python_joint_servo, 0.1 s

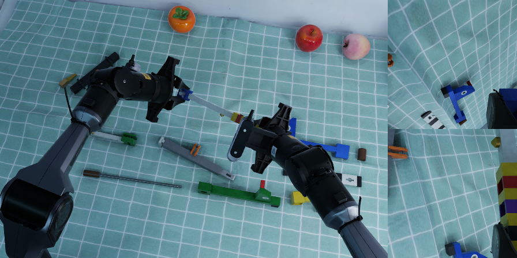R joints 31 89 -72 -2 33 -52, 377 -73 230, 62 32 -72, 78 -25 57, 18. L joints -12 106 -91 -33 49 -66, 452 103 200, 41 -50 -76, 78 -24 58, 24. Camera -5 3 1022, 41 6 -91, 15 -99 0
right.servo_j([0.536, 1.554, -1.254, -0.035, 0.577, -0.904])
right.gripper.move(0.018)
left.servo_j([-0.203, 1.850, -1.584, -0.579, 0.850, -1.145])
left.gripper.move(0.024)

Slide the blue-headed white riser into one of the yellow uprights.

right.servo_j([0.536, 1.554, -1.254, -0.035, 0.578, -0.904])
right.gripper.move(0.000)
left.servo_j([-0.245, 1.844, -1.586, -0.547, 0.837, -1.208])
left.gripper.move(0.000)
